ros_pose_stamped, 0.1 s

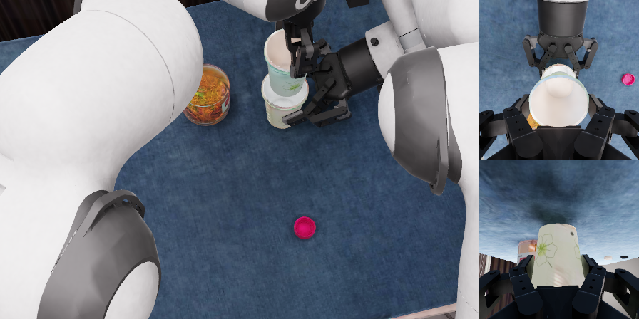R 563 -192 59, 0 87 -50, -100 1 0, 59. L 563 -188 204, 0 0 -100, -100 -4 0, 68. Camera 22 -1 1038, 42 -9 -90, -21 -98 0
right_pose: {position: {x: 0.5628, y: -0.1924, z: 0.0589}, orientation: {x: -0.609, y: 0.614, z: 0.354, w: 0.355}}
right_gripper: {position: 0.0593}
left_pose: {position: {x: 0.5627, y: -0.1884, z: 0.2042}, orientation: {x: 0.721, y: -0.693, z: -0.003, w: 0.000}}
left_gripper: {position: 0.0684}

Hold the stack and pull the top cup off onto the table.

right_pose: {position: {x: 0.5628, y: -0.1922, z: 0.0588}, orientation: {x: -0.609, y: 0.614, z: 0.355, w: 0.355}}
left_pose: {position: {x: 0.5635, y: -0.1879, z: 0.1951}, orientation: {x: 0.721, y: -0.692, z: -0.002, w: 0.001}}
left_gripper: {position: 0.0680}
